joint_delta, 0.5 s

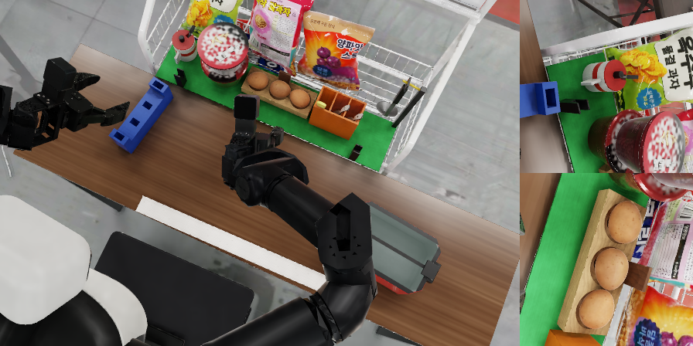R joints 87 -140 -57 -105 -116 9 -52, 541 -145 110, 62 0 -78, 23 -96 18, 47. L joints -34 72 -50 -133 95 27 46, 465 189 203, 72 -20 -67, -27 -96 -1, 92. Camera 175 -279 1249, 22 9 -97, 39 -92 0

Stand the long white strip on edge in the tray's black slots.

R423509558433517676541509 L500500500500500500500501
